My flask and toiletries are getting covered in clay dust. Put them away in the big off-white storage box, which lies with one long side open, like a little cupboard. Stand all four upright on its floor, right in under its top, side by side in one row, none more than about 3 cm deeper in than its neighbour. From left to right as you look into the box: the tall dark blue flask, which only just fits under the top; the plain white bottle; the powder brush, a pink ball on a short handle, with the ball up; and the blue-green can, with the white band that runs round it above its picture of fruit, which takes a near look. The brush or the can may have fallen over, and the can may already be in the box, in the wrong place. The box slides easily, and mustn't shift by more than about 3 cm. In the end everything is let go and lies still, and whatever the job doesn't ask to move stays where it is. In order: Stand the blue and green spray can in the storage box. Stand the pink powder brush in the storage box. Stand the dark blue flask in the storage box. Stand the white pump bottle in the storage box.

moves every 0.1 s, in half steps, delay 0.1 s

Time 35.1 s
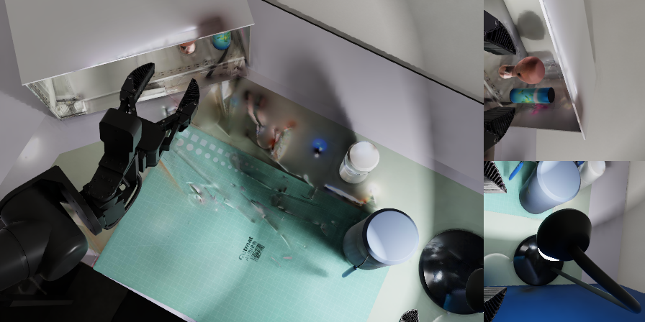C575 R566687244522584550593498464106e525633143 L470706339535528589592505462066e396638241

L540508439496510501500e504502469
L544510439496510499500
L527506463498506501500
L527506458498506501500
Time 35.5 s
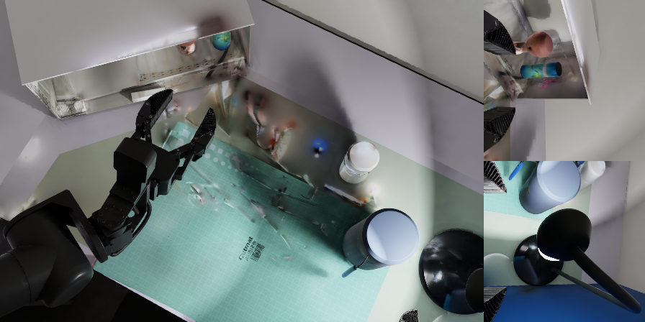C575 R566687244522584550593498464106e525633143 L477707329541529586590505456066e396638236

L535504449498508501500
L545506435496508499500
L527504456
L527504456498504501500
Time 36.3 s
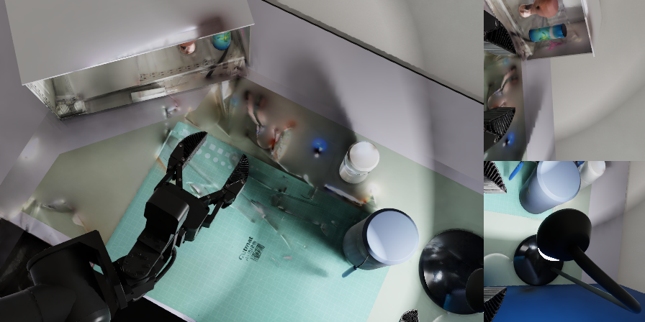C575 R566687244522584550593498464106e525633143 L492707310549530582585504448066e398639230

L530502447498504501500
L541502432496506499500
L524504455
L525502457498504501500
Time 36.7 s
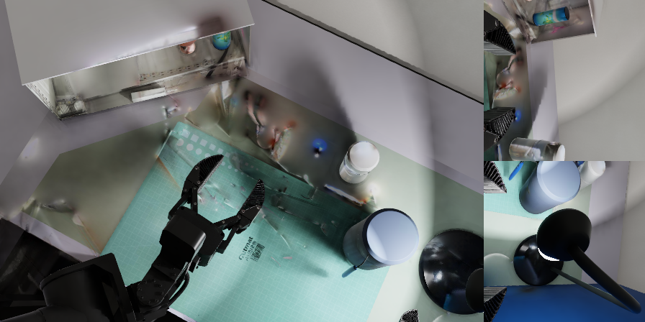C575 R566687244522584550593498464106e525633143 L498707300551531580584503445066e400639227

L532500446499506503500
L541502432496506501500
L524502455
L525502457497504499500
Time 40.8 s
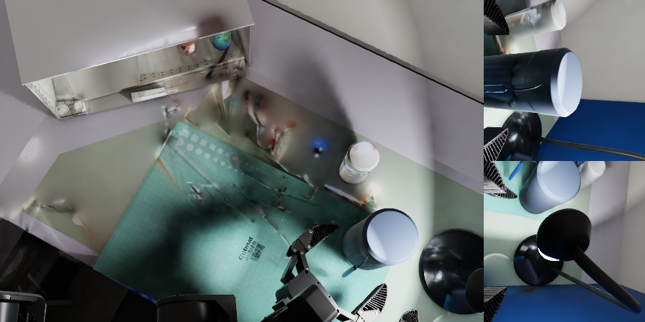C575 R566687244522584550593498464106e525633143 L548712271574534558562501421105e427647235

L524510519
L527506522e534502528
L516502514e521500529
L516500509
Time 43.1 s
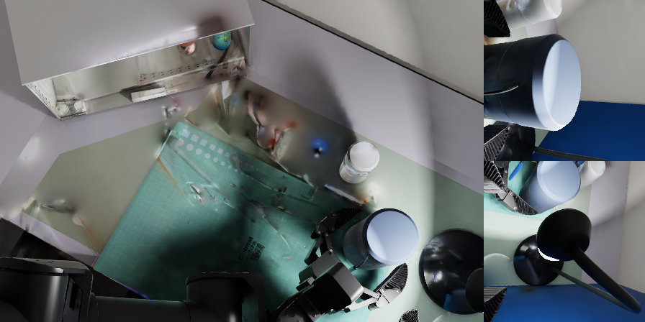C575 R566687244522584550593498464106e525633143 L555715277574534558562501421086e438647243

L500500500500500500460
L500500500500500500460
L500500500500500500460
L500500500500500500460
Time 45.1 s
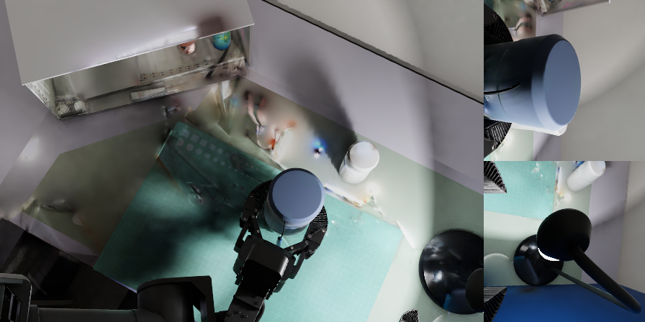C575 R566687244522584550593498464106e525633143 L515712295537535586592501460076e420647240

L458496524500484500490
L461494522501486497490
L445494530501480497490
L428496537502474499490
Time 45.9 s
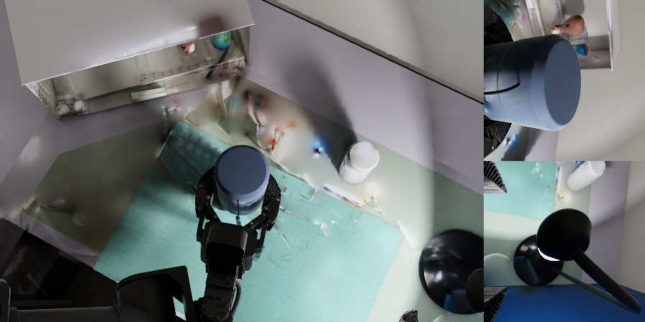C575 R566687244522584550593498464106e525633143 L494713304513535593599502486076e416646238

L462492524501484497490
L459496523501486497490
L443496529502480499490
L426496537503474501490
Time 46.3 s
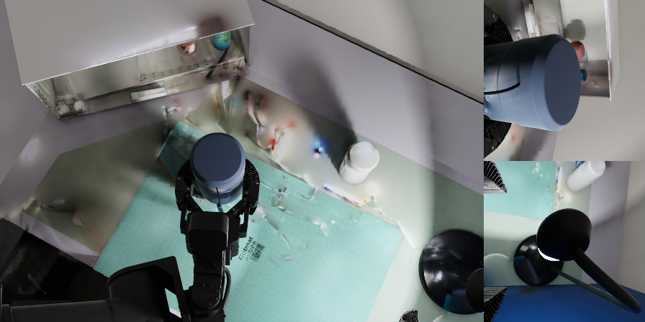C575 R566687244522584550593498464106e525633143 L484712309501535594600501499076e415646238

L456496525502484499490
L457496522502486499490e495498487
L442496527502480499490e494498483
L427496535500474500490
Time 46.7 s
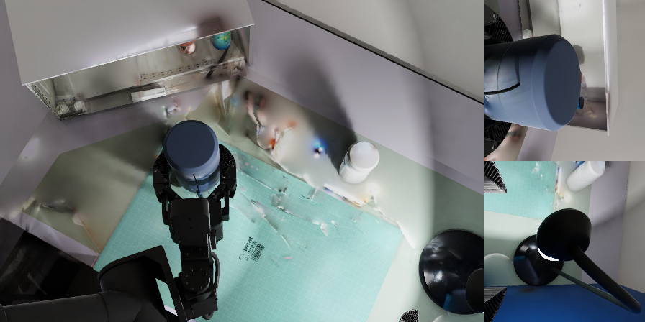C575 R566687244522584550593498464106e525633143 L473713314489535593599501511076e414645238

L456494525502484499490
L458492524502486499490
L443496529502480499490
L428494537502474499490e503500490
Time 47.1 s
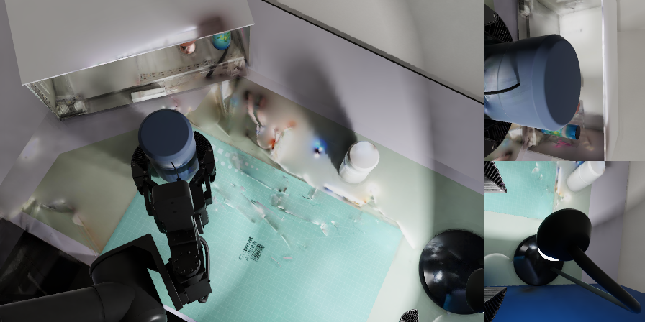C575 R566687244522584550593498464106e525633143 L463713318477535591597501524076e413645236

L456494525502484499490e504500488
L457496522502484499490
L451496524502482499490
L446494528502480499490
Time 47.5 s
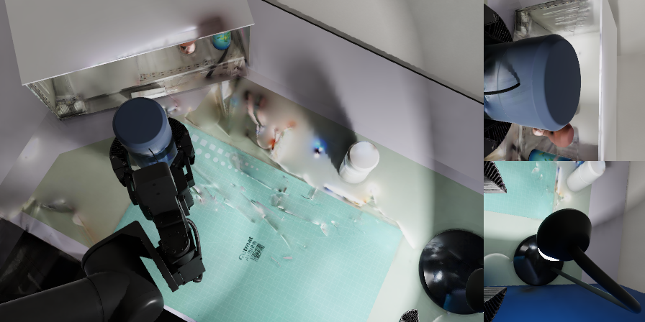C575 R566687244522584550593498464106e525633143 L452713322466536587593501536076e413645236

L459492528502486499490
L473492520503490501490
L476492517503492501490e507502495
L479492518504492499490e508502493
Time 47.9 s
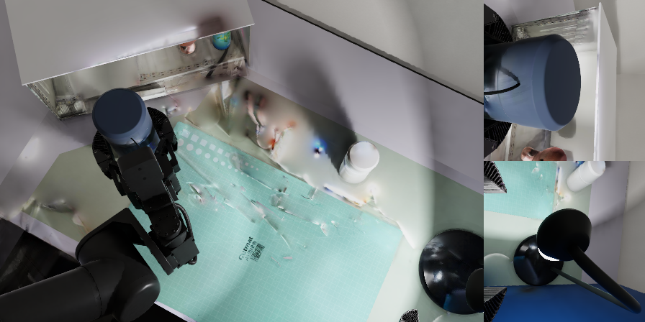C575 R566687244522584550593498464106e525633143 L446713326459535584590501543076e414645237

L478494514502492499490
L481494511503494501490
L484494510502494499490
L485494512502494499490
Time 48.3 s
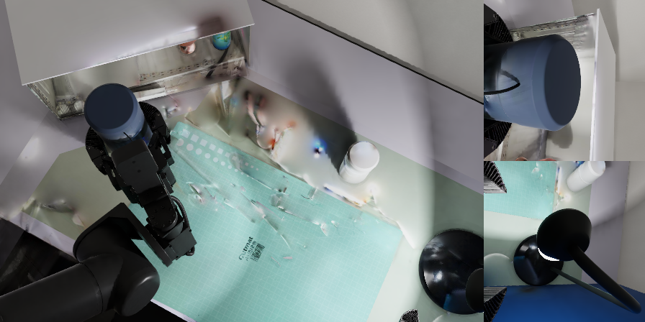C575 R566687244522584550593498464106e525633143 L443713327455535582588501547076e414645236

L486492514502494499490
L486492514
L491494510
L496492508
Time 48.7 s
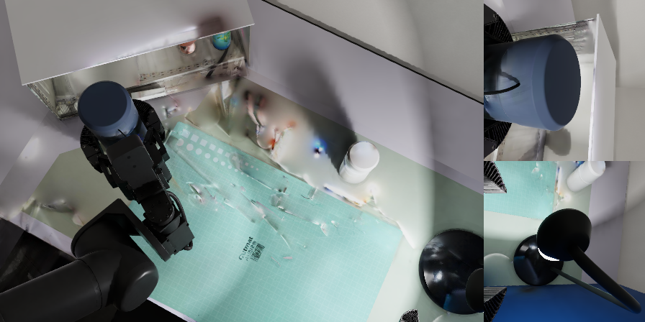C575 R566687244522584550593498464106e525633143 L440713328453536581587501549076e414645236

L498492507
L498492507
L498494507
L498494507
L498494505
L499496504
L501496504
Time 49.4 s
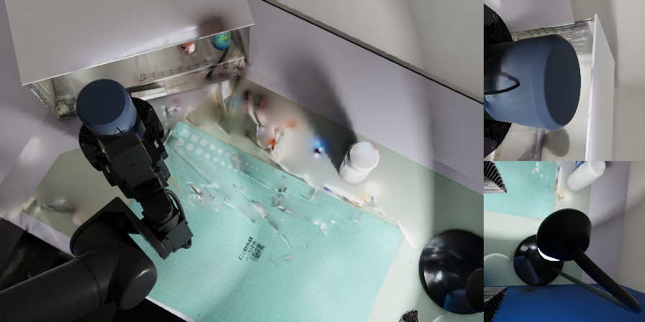C575 R566687244522584550593498464106e525633143 L440712328453535581587501549076e414645237

hold
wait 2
L488500519
L476500539
L466498553
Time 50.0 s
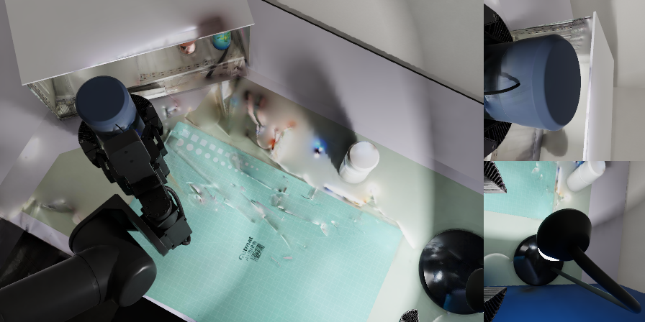C575 R566687244522584550593498464106e525633143 L438712332454535581587500549076e413645238

L467500555
L467500555
L465500555
L465500555
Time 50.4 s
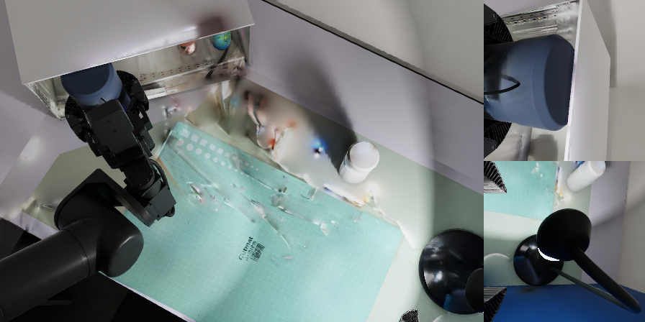C575 R566687244522584550593498464106e525633143 L432712343454535581587500549076e412645244

L467500555
L468498552
L471498544
L477498536
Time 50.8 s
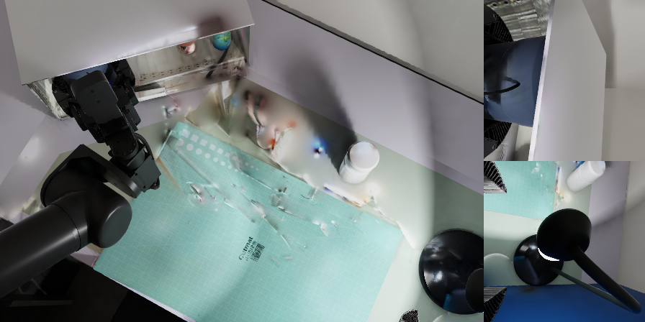C575 R566687244522584550593498464106e525633143 L426712353454535581587501549076e411644249

L482500528
L485500523
L486502520
L487500517
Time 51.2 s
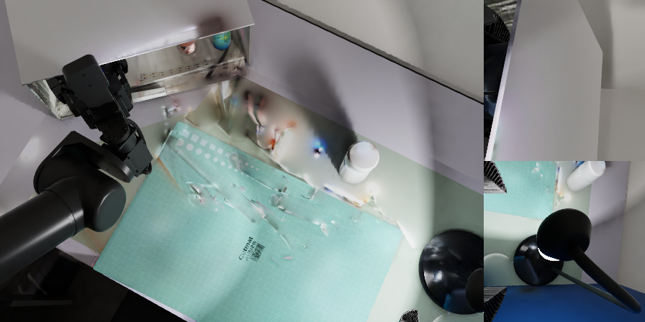C575 R566687244522584550593498464106e525633143 L424712358454535581587501549076e411644251

L488500515
L490500514
L491500512
L494504506
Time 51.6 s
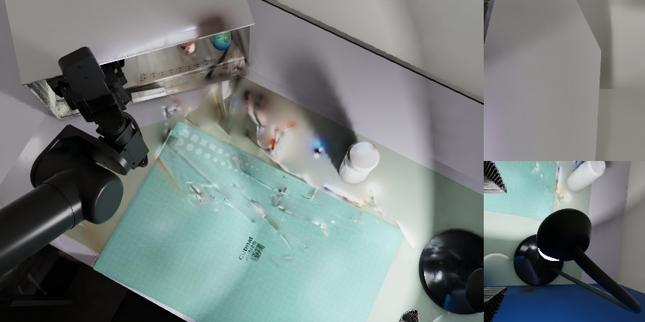C575 R566687244522584550593498464106e525633143 L422712360453535581587501549076e411643253

L494508502
L498506501
hold
hold
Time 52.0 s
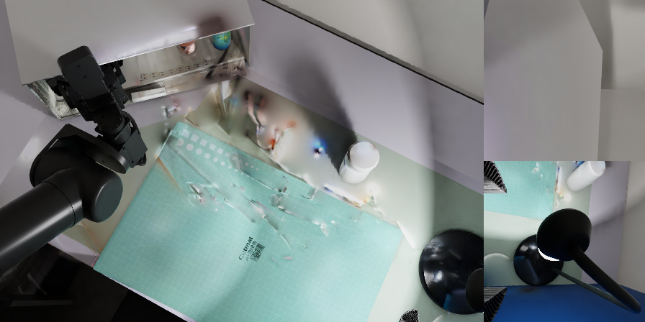C575 R566687244522584550593498464106e525633143 L422713360453535581587501549076e412644253

hold
hold
L499502498500498500517
L500500500500498500517
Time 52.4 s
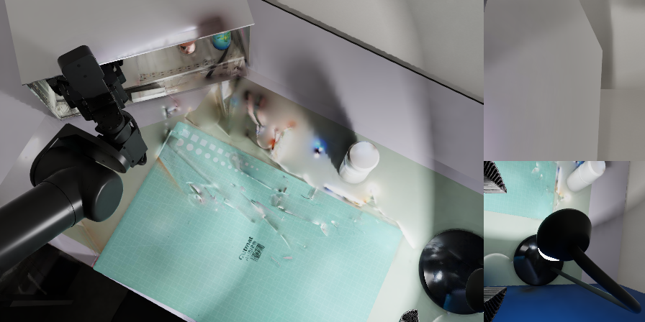C575 R566687244522584550593498464106e525633143 L422713360453535581587501550077e412644253

L500500500500500500515
L499506496498500501507
L498506494
L498506494
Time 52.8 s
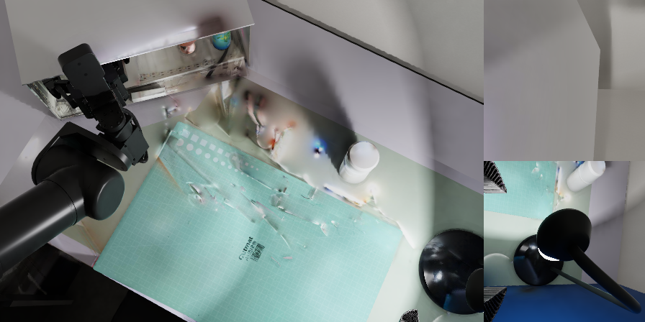C575 R566687244522584550593498464106e525633143 L422712361453534581587500550092e412644253

L499504496
hold
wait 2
L511496479
L524490460
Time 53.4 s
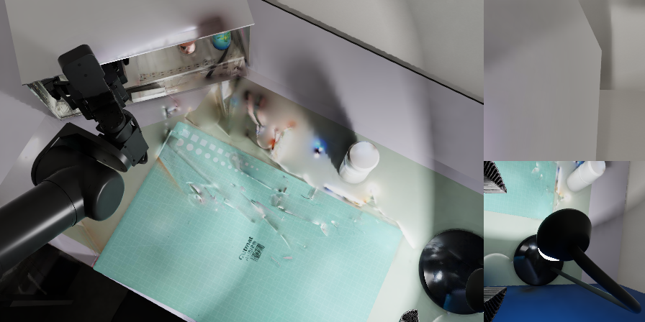C575 R566687244522584550593498464106e525633143 L422713359452535581586501551092e412644252

L535486445
L538482440
L540484439
L541484438
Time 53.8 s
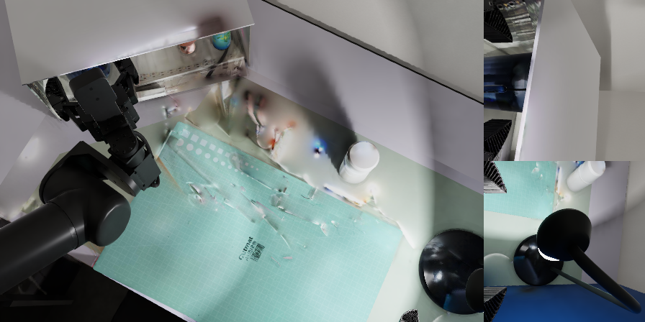C575 R566687244522584550593498464106e525633143 L429709348452534581586501551092e409644246

L536486447
L544490452501508497500
L553492453501512497500e503502461
L555494452499512498500e507502459
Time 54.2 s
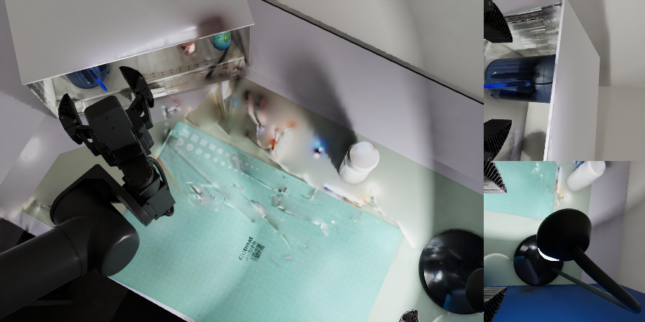C575 R566687244522584550593498464106e525633143 L437707337456534583589500546092e408644241

L559498462499518498500
L564500472502524499500
L567504474500526500500
L568504477500526500500
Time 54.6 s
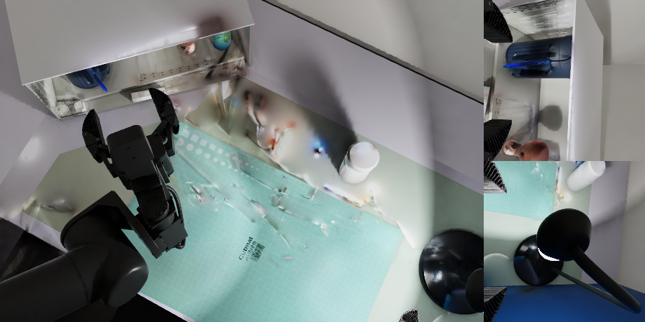C575 R566687244522584550593498464106e525633143 L450707331469535588594500533092e409644236

L571504479502528499500
L565504479502526499500
L563504479502526499500
L569504479502528499500
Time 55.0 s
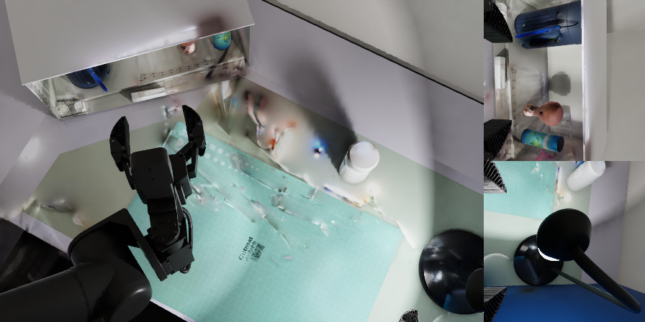C575 R566687244522584550593498464106e525633143 L463708326486534593599499515092e408644235

L565504479500526500500
L566502483502526499500
L570498483502528499500
L566500483502526499500
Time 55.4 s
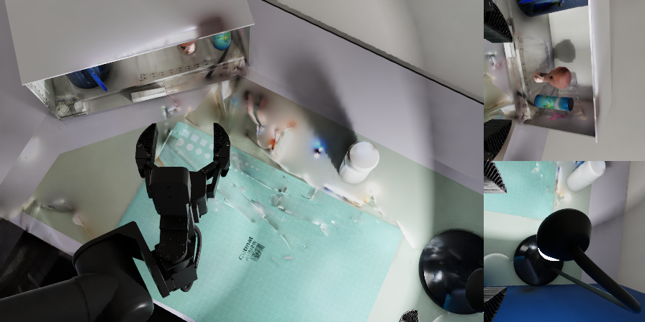C575 R566687244522584550593498464106e525633143 L477710321504534594600499496092e408644236

L566500483501526497500
L570502481501528497500
L564502483502526499500
L564502483502526499500
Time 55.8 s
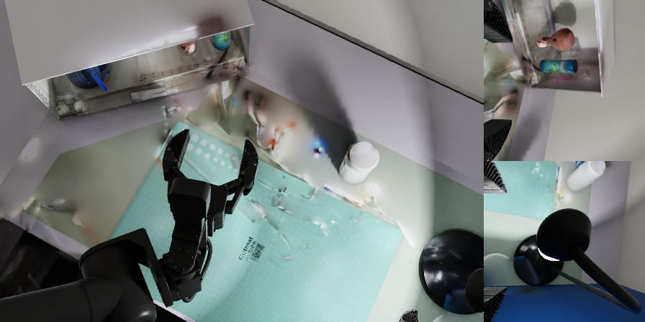C575 R566687244522584550593498464106e525633143 L490711317522534591597498477092e409644238

L570500481502528499500
L565500481502526499500
L566500483504526499500
L570502481504528499500
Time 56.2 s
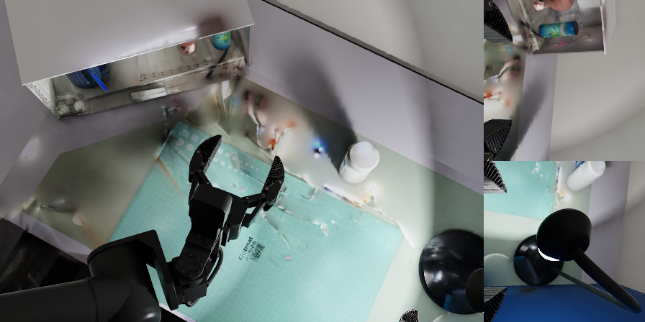C575 R566687244522584550593498464106e525633143 L503712312539533586591497459092e411645240

L566500483502524499500
L568500482502524499500
L574500480502528499500
L568500482502526499500
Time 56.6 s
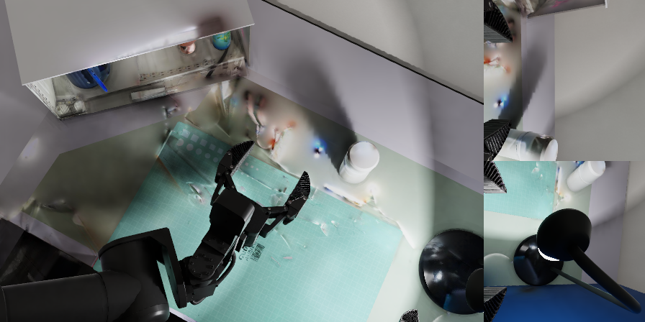C575 R566687244522584550593498464106e525633143 L517713308555533577582497443092e414645243

L564498483501524497500
L560500483501524497500
L551500488502520499500
L542500491502516499500
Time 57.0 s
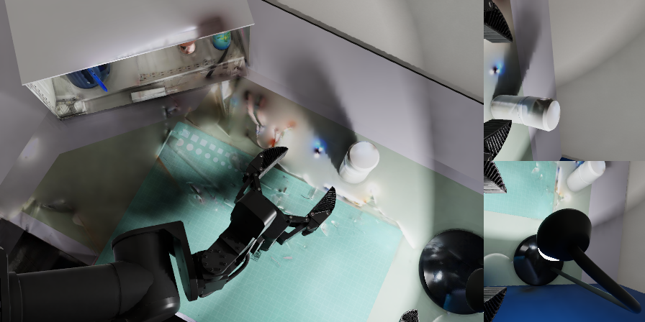C575 R566687244522584550593498464106e525633143 L528714304567532567572497430092e417646247

L528496494502510499500
L522496496502508499500
L524498496502508499500
L524498496502508499500
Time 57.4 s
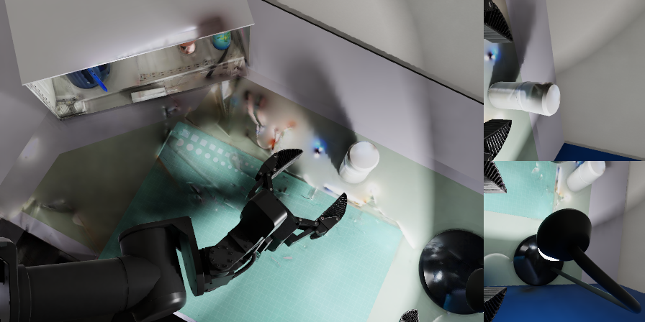C575 R566687244522584550593498464106e525633143 L533714302571532563567497426092e419646248

L520496497502506499500
L518496498502506499500
L520496497502506499500
L518496498502506499500
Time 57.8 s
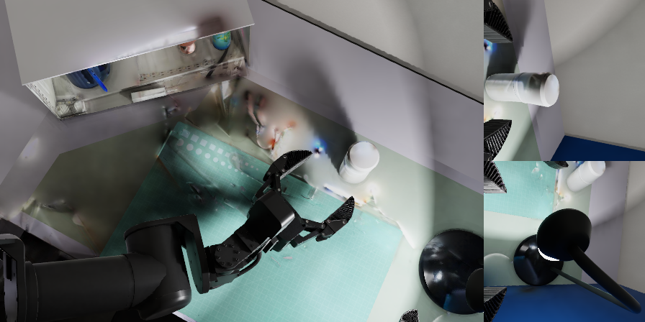C575 R566687244522584550593498464106e525633143 L536714301573531560564498423092e421646249

L516496498e507498519
L509498501e504498518
L505496502
hold
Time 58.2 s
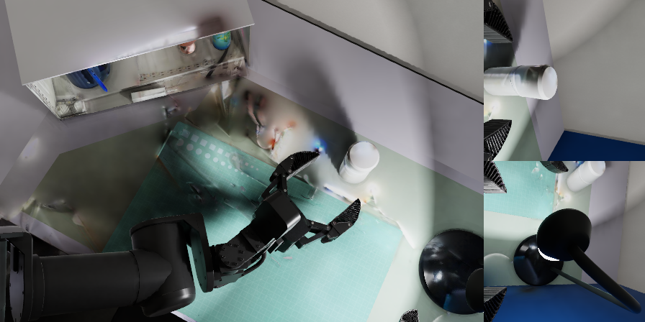C575 R566687244522584550593498464106e525633143 L538714300575531559562498422092e423646251

L501496504
L501496504
L501496504
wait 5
L515508512501502502492
L532514523503502503492
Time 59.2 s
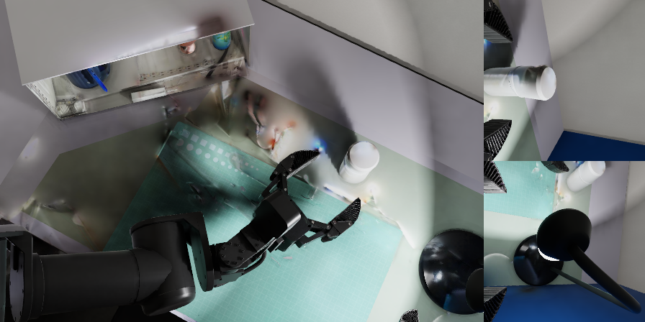C575 R566687244522584550593498464106e525633143 L539715302575531559562498422091e424646252

L526506518503500503493
L523504517
L521508518
L526506520
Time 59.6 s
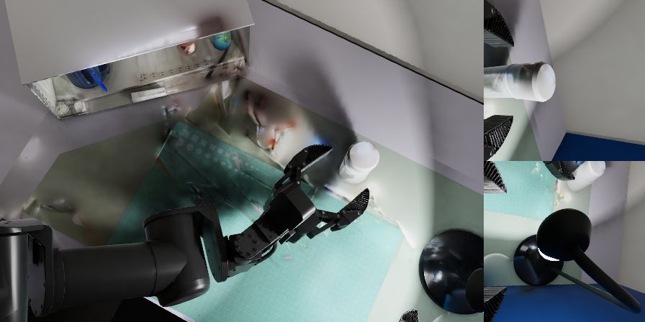C575 R566687244522584550593498464106e525633143 L544716305575532559562500421084e430646253

L516504514
L510504511
L512504510e523496515
L515504512e526496518
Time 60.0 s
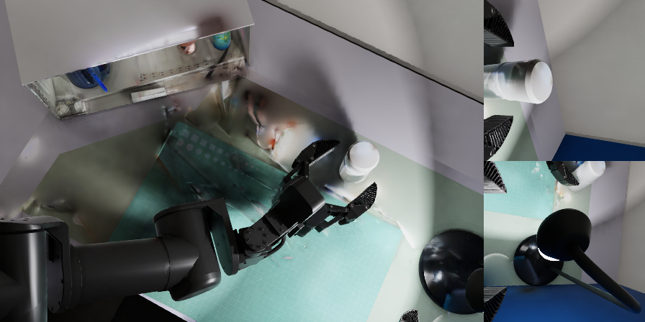C575 R566687244522584550593498464106e525633143 L546718308574532559563500422084e435646254

L515502507
L515504505
L513504506
L510502505
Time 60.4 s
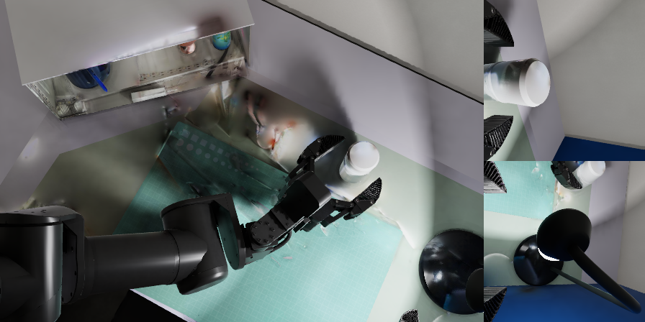C575 R566687244522584550593498464106e525633143 L549718309574532559562500421084e438645256

L503500503
hold
hold
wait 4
L500500500502500499460
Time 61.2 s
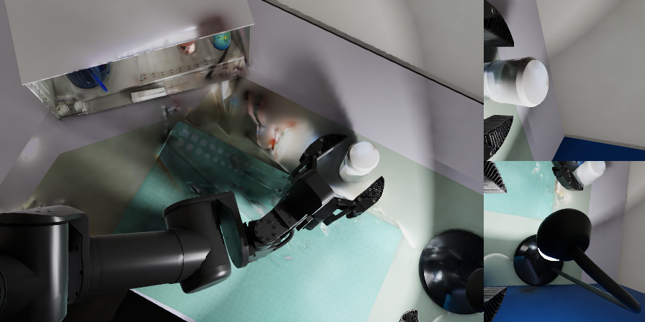C575 R566687244522584550593498464106e525633143 L549718310574531559562500422084e440645256

L500500500502500499460
L502500499500500500460
L502498499500500500460
L500500500500500500460
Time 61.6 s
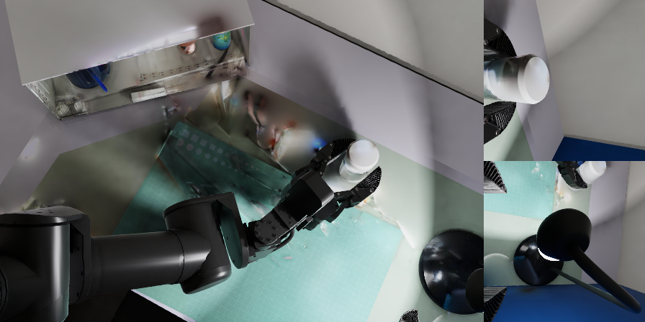C575 R566687244522584550593498464106e525633143 L550718309574531559562500422052e440645256

L498500501500500500460
L500500500500500500460
L487482505500496500490
L475464507500490500490
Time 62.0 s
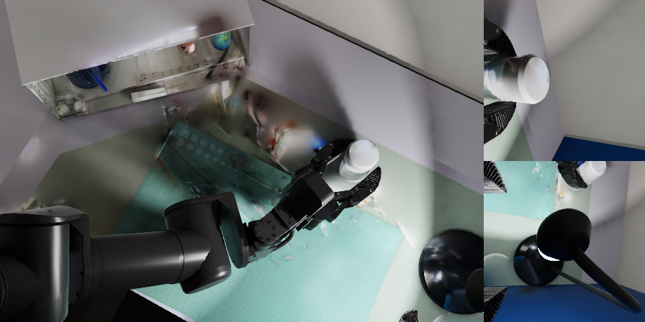C575 R566687244522584550593498464106e525633143 L548717310573531560563501422052e437645256

L453470511499484498490
L440486511499478498490
L435500513500476500490
L436498512500478500490
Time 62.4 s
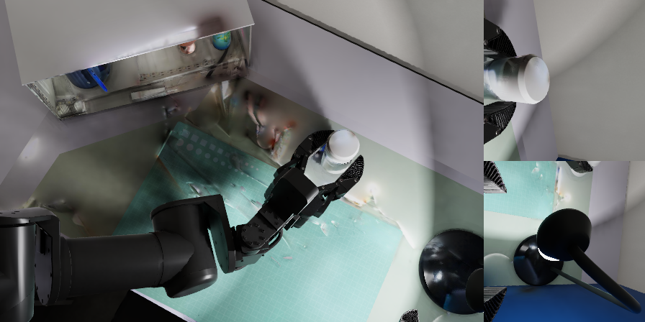C575 R566687244522584550593498464106e525633143 L537714313564531570574501433052e429646255

L433496516500476500490
L433498516500476500490
L435498513499476498490
L431498516499476498490
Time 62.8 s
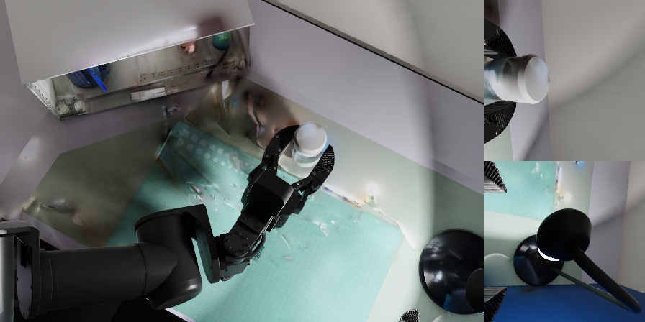C575 R566687244522584550593498464106e525633143 L524713317551531580584501446052e424646252

L433500516500478500490
L433500516500476500490
L430498517498474501490
L433498516498476501490
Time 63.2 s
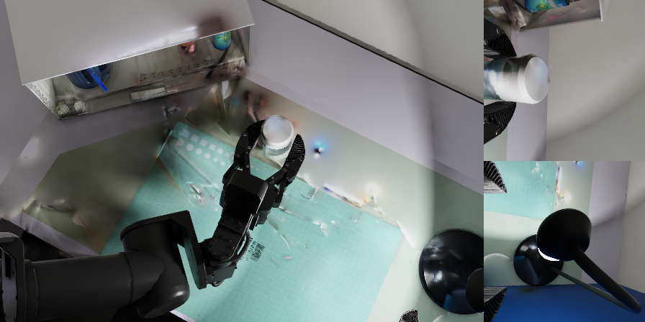C575 R566687244522584550593498464106e525633143 L510713320536531588593501462052e420646249

L434498517500476500490
L430500517500476500490
L433500516500476500490
L431500516500476500490
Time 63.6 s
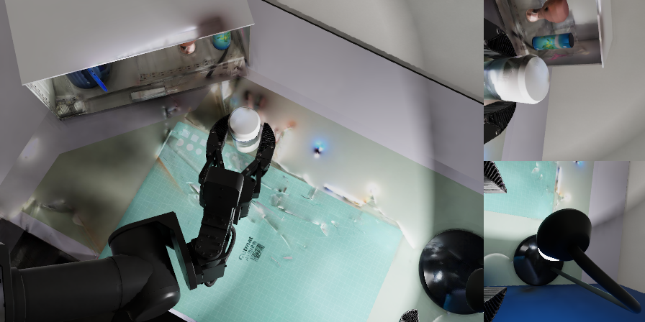C575 R566687244522584550593498464106e525633143 L496713324520531593598501479052e417646246

L430498517499474498490
L433498516500476500490
L434498517500476500490
L430498517500476500490
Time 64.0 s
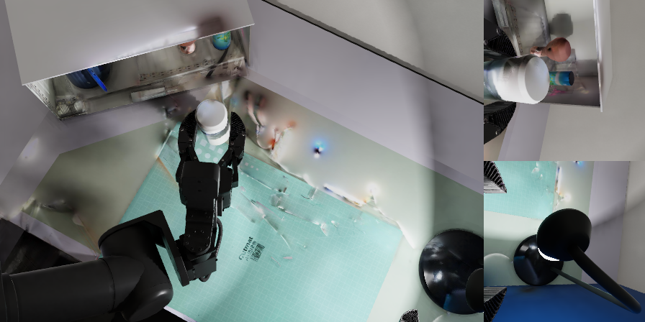C575 R566687244522584550593498464106e525633143 L482712328503531595600501496052e416646245

L431498516500476500490
L433500516500476500490
L442500515500478500490
L449500512498482501490
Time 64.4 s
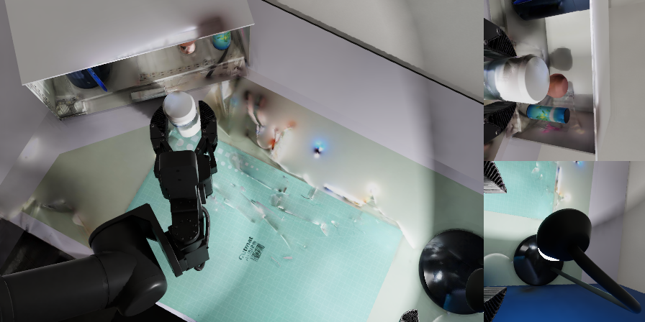C575 R566687244522584550593498464106e525633143 L469712331487531594599501513052e415645244

L461500510498486501490
L475498507500492500490
L479500506500494500490
L476500504500492500490
